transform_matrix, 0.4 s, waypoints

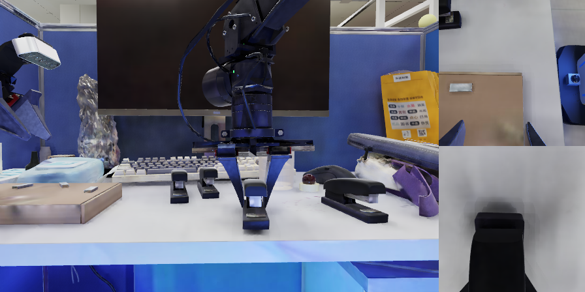R 376 -51 26, -2 -2 -100, -6 -100 2, 31. L 364 253 118, 1 -71 -71, -100 -3 2, 46. Camera -32 -5 117, 100 1 -4, 1 -100 0
right matrix: 0.998 -0.059 -0.024 0.376 -0.060 -0.998 -0.019 -0.051 -0.023 0.021 -1.000 0.026; gripper: 0.031
left matrix: 0.036 -0.999 0.013 0.364 -0.707 -0.035 -0.706 0.253 0.706 0.016 -0.708 0.118; gripper: 0.046

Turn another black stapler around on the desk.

right matrix: 0.888 0.460 0.002 0.366 0.460 -0.888 -0.008 -0.039 -0.001 0.008 -1.000 0.034; gripper: 0.000
left matrix: 0.034 -0.999 0.013 0.364 -0.708 -0.033 -0.706 0.253 0.706 0.015 -0.708 0.118
